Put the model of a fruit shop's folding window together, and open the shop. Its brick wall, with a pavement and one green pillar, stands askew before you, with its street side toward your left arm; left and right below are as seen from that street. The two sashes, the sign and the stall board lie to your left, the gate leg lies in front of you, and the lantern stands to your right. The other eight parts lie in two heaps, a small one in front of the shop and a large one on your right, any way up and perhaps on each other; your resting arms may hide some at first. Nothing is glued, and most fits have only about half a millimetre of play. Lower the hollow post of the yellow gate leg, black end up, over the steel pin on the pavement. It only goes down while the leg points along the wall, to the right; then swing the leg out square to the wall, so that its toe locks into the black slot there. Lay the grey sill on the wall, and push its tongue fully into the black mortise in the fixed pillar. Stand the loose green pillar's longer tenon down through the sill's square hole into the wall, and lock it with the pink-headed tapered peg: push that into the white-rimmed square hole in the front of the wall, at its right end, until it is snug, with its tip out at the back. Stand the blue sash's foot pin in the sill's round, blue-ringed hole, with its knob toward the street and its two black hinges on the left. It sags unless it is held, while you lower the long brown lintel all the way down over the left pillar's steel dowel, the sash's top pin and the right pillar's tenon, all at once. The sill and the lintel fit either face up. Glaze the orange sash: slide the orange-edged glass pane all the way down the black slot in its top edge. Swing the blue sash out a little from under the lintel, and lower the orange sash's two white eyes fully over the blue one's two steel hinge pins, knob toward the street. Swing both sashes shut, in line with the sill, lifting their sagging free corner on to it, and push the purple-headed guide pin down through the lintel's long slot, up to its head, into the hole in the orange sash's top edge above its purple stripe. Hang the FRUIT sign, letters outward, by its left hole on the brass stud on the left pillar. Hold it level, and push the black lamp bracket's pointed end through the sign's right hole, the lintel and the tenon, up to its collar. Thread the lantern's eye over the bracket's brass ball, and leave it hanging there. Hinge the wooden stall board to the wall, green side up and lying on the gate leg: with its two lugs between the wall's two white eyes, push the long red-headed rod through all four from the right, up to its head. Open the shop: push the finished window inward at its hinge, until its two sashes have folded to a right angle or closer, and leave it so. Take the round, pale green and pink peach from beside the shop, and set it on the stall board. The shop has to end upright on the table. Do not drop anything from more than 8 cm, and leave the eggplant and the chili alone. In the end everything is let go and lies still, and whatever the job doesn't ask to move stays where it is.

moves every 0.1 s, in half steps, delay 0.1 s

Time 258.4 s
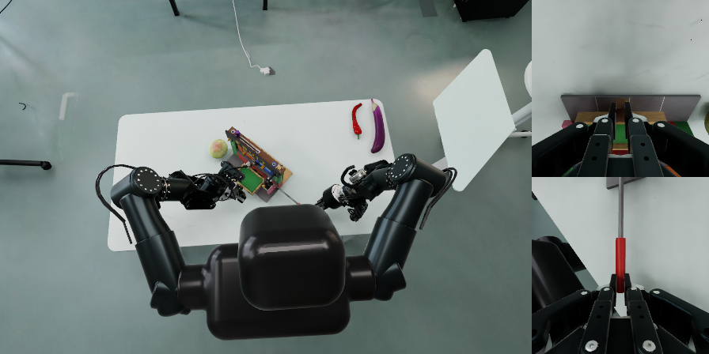C571 R537787309449583480556550566012e587675308 L471787331526592529575500434012e421676300

R492502507
R494502506
R494500506e510508497
R492500507e511508496
R493500508
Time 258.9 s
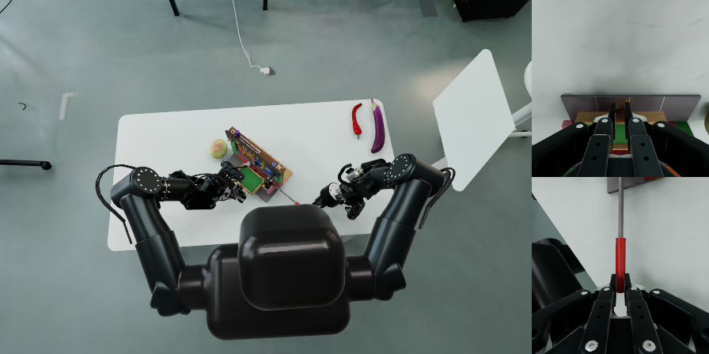C571 R535787310449583479555550566012e587676309 L471787331526592529575500434012e421676300

R493500508
R492500509
R490500510
R489502509
R489502509e506510499
